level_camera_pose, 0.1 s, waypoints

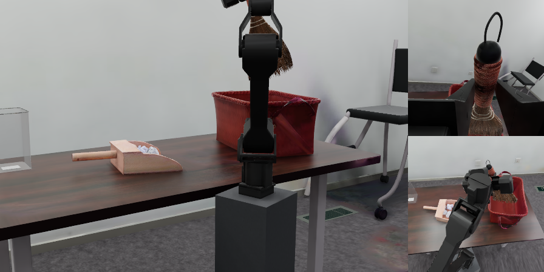R 123 -155 1338, -9 10 99, 92 -37 12, 21. Camera 338, 0 19 98, 100 0 0
R531461585491510599592463512021

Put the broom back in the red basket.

R532467588495508600594467507000
